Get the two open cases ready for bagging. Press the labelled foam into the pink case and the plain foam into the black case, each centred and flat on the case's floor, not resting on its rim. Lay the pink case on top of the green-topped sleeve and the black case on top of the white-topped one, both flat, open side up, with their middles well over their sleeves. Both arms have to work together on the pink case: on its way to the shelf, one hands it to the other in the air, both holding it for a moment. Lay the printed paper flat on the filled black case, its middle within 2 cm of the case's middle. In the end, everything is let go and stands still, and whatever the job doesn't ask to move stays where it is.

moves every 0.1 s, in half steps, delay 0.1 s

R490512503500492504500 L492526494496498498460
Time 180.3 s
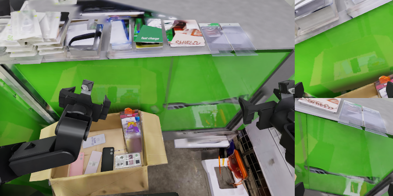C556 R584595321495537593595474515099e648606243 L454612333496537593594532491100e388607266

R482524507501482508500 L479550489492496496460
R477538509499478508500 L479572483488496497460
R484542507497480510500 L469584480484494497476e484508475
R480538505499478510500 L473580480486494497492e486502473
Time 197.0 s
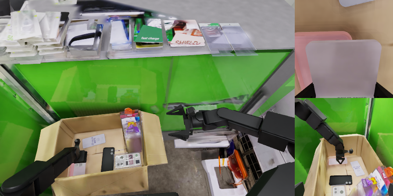C556 R526661327402521498499502600099e624608292 L401774314501600500599499510068e388665267

L496518496
L502520498
L504518500
L506520500
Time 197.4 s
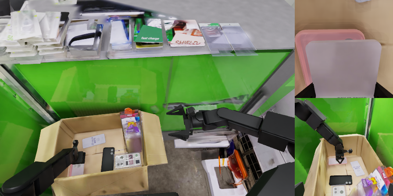C556 R526661327402521498499502600099e624608292 L398776313500600500599500511068e388666267

L508518501
L508516499
L510510499
L510510501
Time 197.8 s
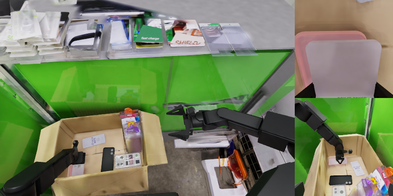C556 R526661327402521498499502600099e624608292 L398777313501600500599499511068e389667267

L510508501
L510508501
L510508501
L510508499
L510508501
L510508501
L510506501
L510506501
L510506501
L514496503
L516488503
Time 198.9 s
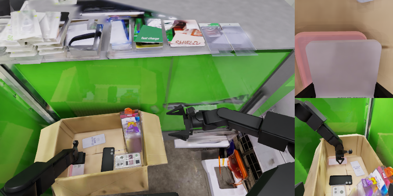C556 R526661327402521498499502600099e624608292 L398778313500600500599500511068e389667267

L520480507
L529476510502506498500
L525480510502506498500
L515484511
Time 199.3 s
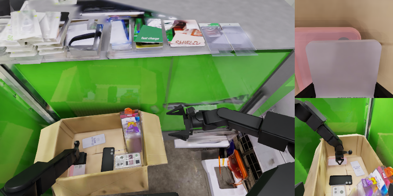C556 R526661327402521498499502600099e624608292 L400777312500600498599500512068e389667267

L505494510
L505502508
L506508506
L506512504
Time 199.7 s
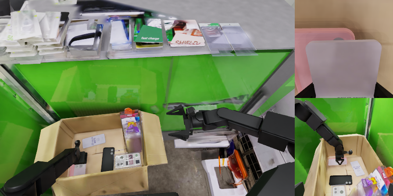C556 R526661327402521498499502600099e624608292 L400777313500600499599500511068e389667267

L500506506
L508504506
L514504505
L516504505
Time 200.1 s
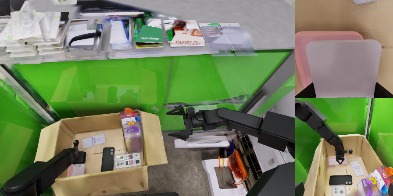C556 R526661327402521498499502600099e624608292 L399777313499600500599501512068e389667268

L516504505
L514504505
L512502505
L504500502
hold
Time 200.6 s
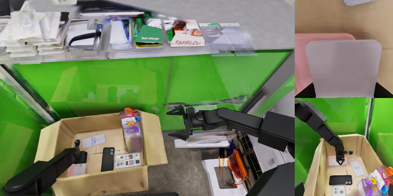C556 R526661327402521498499502600099e624608292 L400777314500600500599500511068e389667268

hold
L502500502500502500514
L502500502500502500509
L500498502502500500505
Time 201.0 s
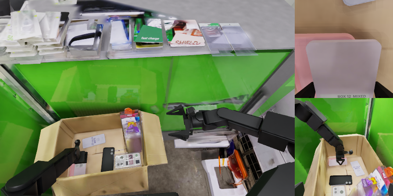C556 R526661327402521498499502600099e624608292 L400777314500600500599500511074e389667268

L500498502
hold
hold
L502498498497502508500
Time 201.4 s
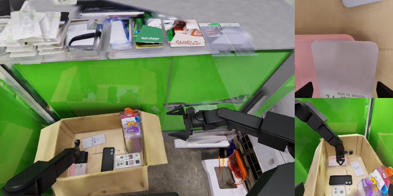C556 R526661327402521498499502600099e624608292 L400777314500600500599499511076e389668268

L500496498497502516500
L512490505499502518500
L522492501497504518500
L528490508499506512500
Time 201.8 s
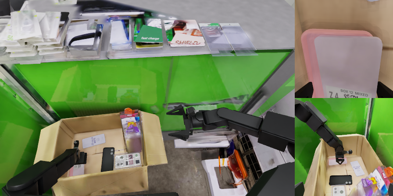C556 R526661327402521498499502600099e624608292 L397777312487599498598513514076e390668269

L527490514499506508500
L521492509
L517494511
L515494511
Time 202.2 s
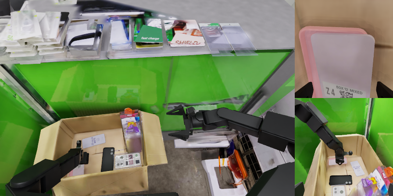C556 R526661327402521498499502600099e624608292 L398777312481598497597520512076e391668271

L513494511
L513494511
L513494511
L513494511
L511494509
L508498503
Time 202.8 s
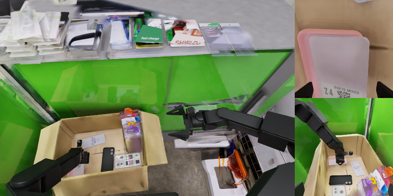C556 R526661327402521498499502600099e624608292 L399776313481598497598519511076e391668271

hold
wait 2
L494500498500500500495
L488500497500500500495
L480500495500500500492
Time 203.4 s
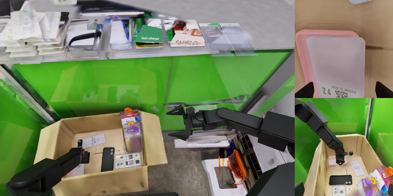C556 R526661327402521498499502600099e624608292 L400776313482598498598518511071e391668271

L470500492500498502492
L465500490500496502492
L465502490500498502492
L461500487500496504493
